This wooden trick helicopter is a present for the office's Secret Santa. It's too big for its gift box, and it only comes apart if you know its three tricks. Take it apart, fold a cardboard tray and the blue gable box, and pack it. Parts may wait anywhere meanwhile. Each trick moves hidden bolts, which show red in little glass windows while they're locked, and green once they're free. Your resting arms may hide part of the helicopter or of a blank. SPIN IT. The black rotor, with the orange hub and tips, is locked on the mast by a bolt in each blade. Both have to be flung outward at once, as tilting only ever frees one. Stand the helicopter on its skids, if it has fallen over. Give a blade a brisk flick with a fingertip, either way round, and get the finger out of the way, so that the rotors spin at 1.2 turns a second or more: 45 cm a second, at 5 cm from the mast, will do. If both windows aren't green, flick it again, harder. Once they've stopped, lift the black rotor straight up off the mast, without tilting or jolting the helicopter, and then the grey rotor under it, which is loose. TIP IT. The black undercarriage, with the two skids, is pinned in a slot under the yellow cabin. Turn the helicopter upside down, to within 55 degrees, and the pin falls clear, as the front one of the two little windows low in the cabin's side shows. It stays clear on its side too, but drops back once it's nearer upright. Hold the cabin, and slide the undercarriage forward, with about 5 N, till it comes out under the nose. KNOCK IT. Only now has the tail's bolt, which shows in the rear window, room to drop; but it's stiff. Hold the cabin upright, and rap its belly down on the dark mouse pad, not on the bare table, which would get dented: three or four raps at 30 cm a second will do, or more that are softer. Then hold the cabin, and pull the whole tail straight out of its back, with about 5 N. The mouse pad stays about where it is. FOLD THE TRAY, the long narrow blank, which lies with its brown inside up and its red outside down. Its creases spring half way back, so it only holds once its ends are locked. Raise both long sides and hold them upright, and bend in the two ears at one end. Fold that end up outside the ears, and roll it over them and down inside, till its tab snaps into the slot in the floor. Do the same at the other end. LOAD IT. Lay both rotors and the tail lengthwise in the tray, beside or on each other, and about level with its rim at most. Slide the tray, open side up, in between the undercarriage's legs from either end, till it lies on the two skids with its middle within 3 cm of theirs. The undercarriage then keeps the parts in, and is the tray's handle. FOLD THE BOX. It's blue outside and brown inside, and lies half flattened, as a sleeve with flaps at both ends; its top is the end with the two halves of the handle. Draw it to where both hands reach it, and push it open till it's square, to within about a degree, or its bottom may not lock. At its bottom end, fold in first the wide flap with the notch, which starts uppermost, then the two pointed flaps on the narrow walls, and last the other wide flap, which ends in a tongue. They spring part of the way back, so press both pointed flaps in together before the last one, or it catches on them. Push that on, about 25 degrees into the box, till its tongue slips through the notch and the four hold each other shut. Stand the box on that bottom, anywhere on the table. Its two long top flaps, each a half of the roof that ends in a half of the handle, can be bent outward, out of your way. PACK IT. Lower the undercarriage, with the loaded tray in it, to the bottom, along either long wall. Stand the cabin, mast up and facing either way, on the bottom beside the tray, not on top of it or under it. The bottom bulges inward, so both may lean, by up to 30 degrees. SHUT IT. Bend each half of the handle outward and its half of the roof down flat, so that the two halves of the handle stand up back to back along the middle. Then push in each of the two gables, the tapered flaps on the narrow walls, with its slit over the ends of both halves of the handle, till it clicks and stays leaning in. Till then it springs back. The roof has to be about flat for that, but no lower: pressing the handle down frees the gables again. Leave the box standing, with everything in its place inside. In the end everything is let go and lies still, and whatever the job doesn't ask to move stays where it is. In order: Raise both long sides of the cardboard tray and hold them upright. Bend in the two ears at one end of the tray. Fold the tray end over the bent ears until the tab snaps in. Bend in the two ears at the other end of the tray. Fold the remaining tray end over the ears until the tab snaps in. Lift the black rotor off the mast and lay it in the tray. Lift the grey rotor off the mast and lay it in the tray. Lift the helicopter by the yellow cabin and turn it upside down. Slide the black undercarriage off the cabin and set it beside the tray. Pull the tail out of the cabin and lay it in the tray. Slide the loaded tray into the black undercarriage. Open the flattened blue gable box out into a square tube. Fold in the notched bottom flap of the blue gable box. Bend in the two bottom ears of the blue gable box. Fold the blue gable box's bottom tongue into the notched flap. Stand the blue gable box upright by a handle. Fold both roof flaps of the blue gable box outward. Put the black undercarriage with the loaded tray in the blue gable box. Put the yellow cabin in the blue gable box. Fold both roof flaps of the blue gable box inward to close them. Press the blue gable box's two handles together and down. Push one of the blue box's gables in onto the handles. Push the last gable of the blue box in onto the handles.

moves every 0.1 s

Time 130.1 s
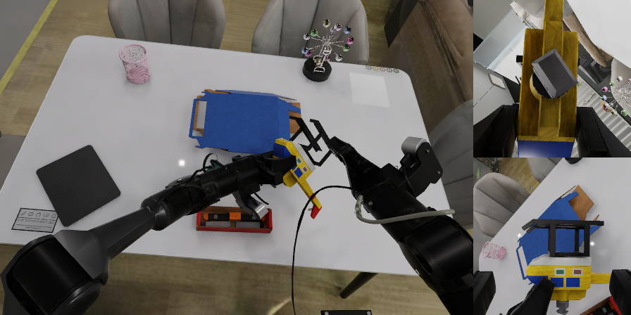C559 R557618323488555583566566466084 L536643339587513547457566561040

R504493502504500496500 L504455484506506486490
R504493502504500496500 L505459485505506487490
R504494502503500497500 L505468488504505489490
R503495502503500497500 L504479492503504492490
